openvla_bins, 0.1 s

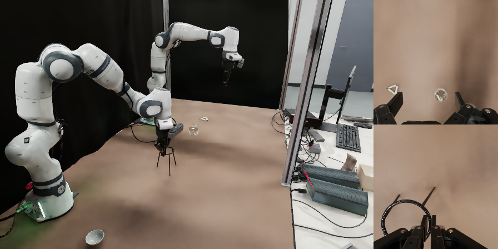R -125 154 1241, -2 92 39, -47 33 -82, 9. L 259 -265 1546, -4 89 46, -29 43 -86, 87. Camera 767, 0 -92 -40

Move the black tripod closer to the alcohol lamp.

128 128 127 128 128 128 0 128 128 128 128 128 128 254
